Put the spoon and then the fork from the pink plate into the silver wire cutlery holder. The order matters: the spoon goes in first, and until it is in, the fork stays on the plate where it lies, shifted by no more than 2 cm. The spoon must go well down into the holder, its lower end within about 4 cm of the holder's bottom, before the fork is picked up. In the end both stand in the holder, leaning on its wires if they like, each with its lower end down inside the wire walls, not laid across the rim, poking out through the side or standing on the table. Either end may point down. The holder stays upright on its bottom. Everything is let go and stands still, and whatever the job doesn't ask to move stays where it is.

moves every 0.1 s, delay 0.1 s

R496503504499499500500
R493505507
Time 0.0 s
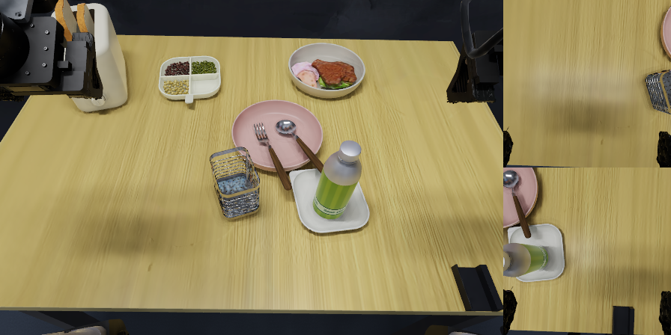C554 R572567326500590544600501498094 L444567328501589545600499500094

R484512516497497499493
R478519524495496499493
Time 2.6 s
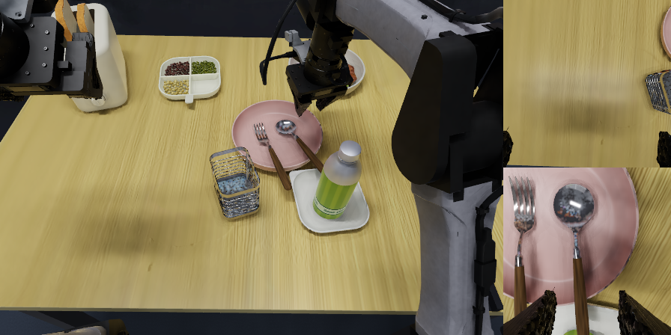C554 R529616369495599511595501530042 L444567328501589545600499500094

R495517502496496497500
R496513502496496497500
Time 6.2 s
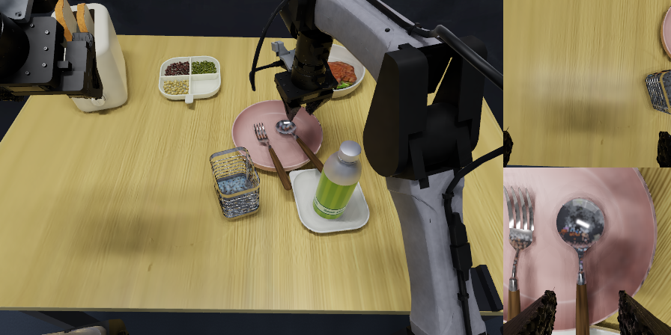C554 R526624372499600505594499535042 L444567328501589545600499500094

R503535485489498496500
R502527488492498497500
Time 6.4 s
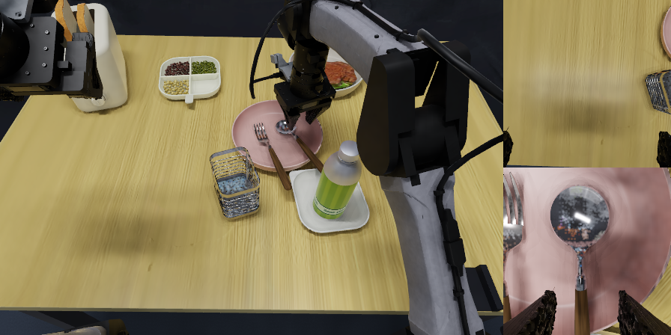C554 R527629371500600499594500535042 L444567328501589545600499500094

R502524489494499497500
R502526489494499498500
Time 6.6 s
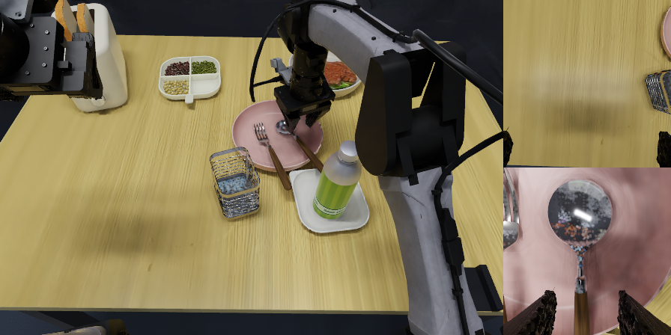C554 R527630370501600498594500535042 L444567328501589545600499500094

R502527490495499498500
R501524494497499498500
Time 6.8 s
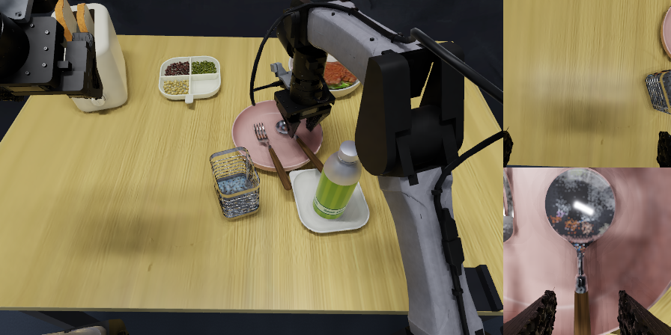C554 R527632368502600495594500535042 L444567328501589545600499500094

R500522496498499499495
R500521498499499499495
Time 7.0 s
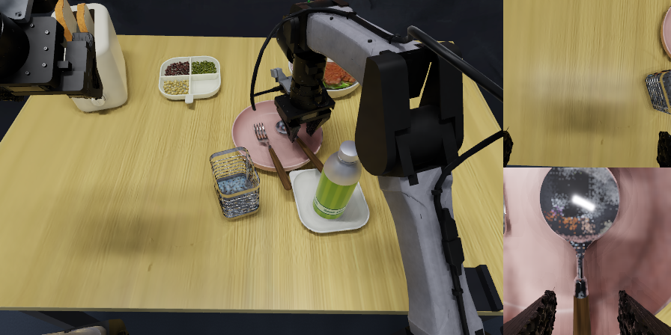C554 R528634368502600494594500535041 L444567328501589545600499500094

R500519497
R499515497498499499488
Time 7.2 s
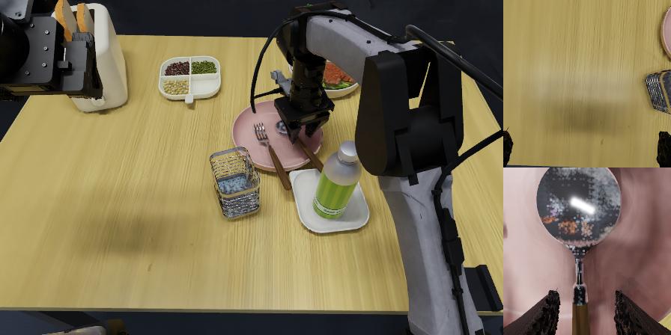C554 R528636367502600494594500535038 L444567328501589545600499500094

R499512498499499499488
R499511498499499499494
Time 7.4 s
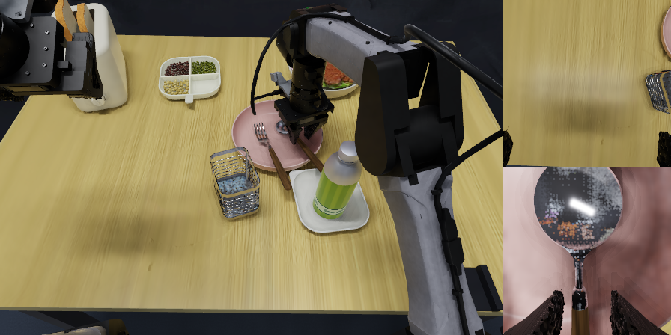C554 R528636367502600494594500535030 L444567328501589545600499500094

R499511498
R500511497
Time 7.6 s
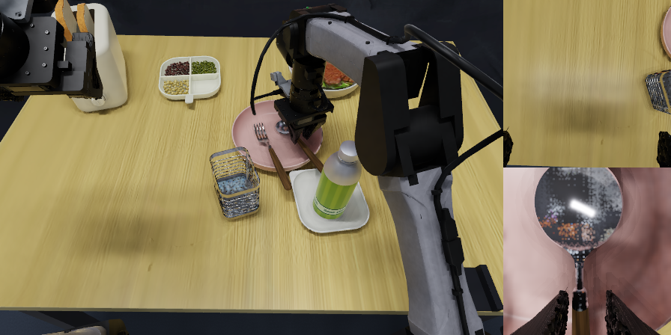C554 R528636368502600494594500535027 L444567328501589545600499500094

R500511497
R501509497498499499474
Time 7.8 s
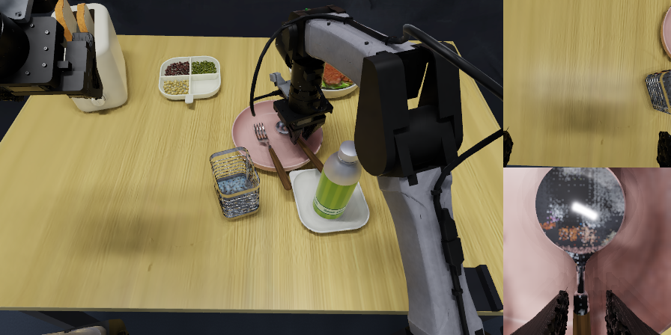C554 R527637367502600495593500536027 L444567328501589545600499500094

R501506499499500499474
R501505498498500500490
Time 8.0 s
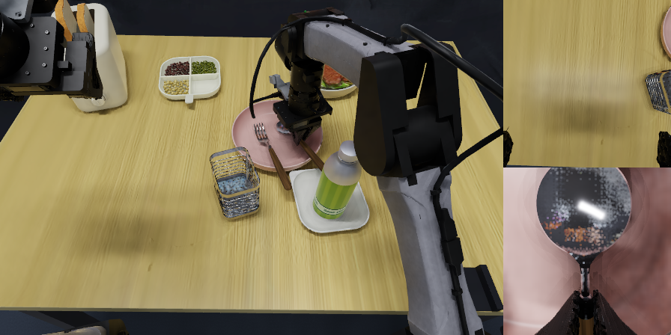C554 R527638367503600494593500536010 L444567328501589545600499500094

R501505498498500500491
R501505498498500500491
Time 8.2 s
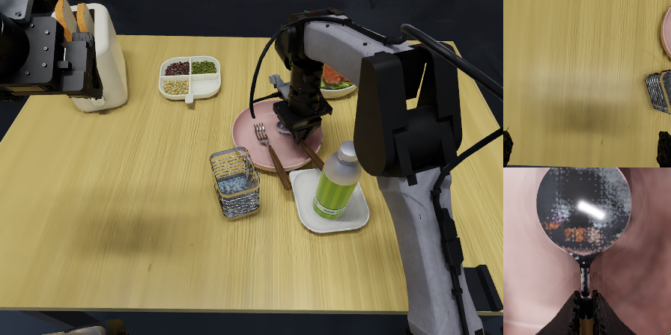C554 R527638367503600494593499536010 L444567328501589545600499500094

R501505498499500500491
R501505498
R501505498
R501505498
R501505498
R501505498
R501505498
R501505498
R501505498
R499499499
R498493500501499501491
R495480504506498504491
R491467508511496507491
R487451509519494511491
R483436511525493514491
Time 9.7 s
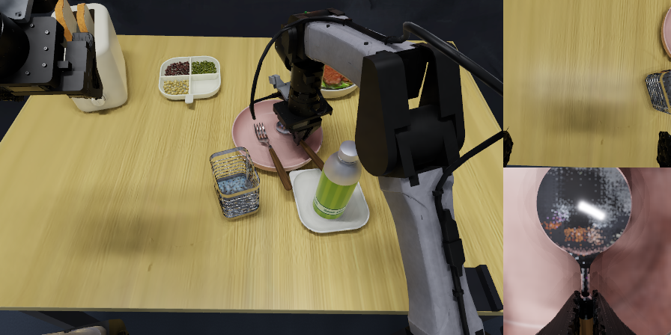C554 R527637367502600496592499538010 L444567328501589545600499500094

R480423511530493516491
R479428518527495515491
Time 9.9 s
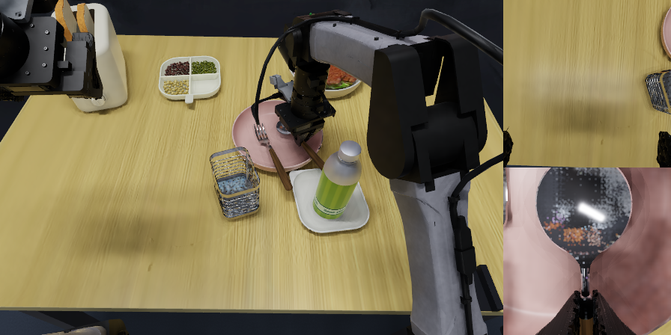C554 R527634365500600501591500541010 L444567328501589545600499500094

R477427517528495516491
R475430512528494517491
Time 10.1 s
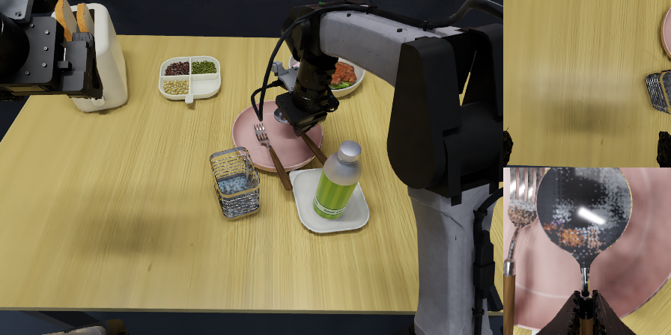C554 R526627366495599512590499543010 L444567328501589545600499500094

R475428502528493518491
R477433506525494516491
